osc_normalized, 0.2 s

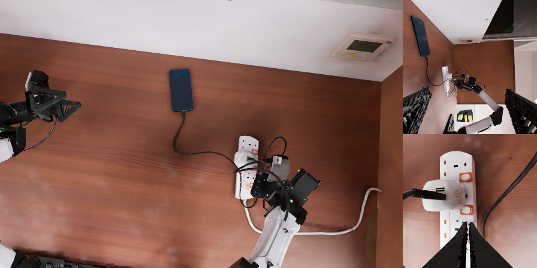R 364 -392 56, 49 27 -83, 1 -95 -30, 0. L 473 169 211, 37 -93 3, -9 0 100, 88. Camera 235 -231 963, 25 4 -97, 14 -99 0

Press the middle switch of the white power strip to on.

[0.001, 0.001, -0.004, 0.000, 0.000, 0.000, 1.00, 0.000, 0.000, 0.000, 0.000, 0.000, 0.000, -1.00]
